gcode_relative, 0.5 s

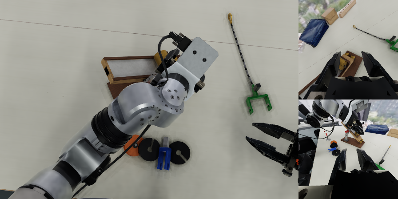R 229 -194 112, 39 91 -17, 92 -39 0, 24. L 360 -63 110, 78 -22 -58, -45 -85 -28, 50. Camera 59 -22 681, 35 4 -94, 12 -99 0

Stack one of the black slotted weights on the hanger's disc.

T1 G91 G1 X0.0 Y0.0 Z0.0 A0.0 B0.0 C0.0 S25.3
T2 G91 G1 X-95.3 Y44.8 Z-32.8 A8.4 B9.4 C-18.5 S60.7
